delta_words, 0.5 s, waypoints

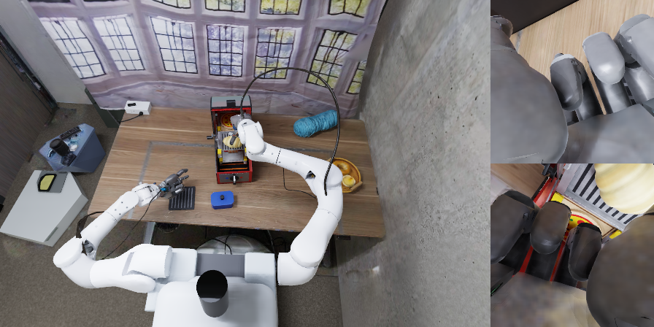R -23 1072 800, 0 100 1, -9 1 -100, 90, tips -58 -115 236, -56 -223 236, -15 -137 142, 7 -135 145, 23 -142 130. L -260 1237 677, 82 7 57, -10 99 2, 53, tips -42 133 233, -41 197 234, -12 139 145, 10 140 147, 28 145 133. Camera 1350, 2 86 52, 100 -2 0

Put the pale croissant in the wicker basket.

R left 6 down 40 near 1 tipaway 0 open 3t500500500i500500500r500500500 L left 12 down 13 near 61 tipnear 7 cw 4 tipleft 3 open 3t500501500m500500500
